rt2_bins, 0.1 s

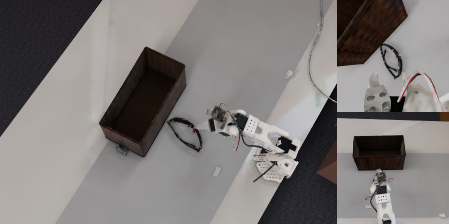R 202 42 144, 42 6 -90, -60 -73 -33, 41. Camera 107 391 1437, 15 -24 -96, -85 -53 0

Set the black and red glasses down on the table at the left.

0 130 129 118 125 141 131 190
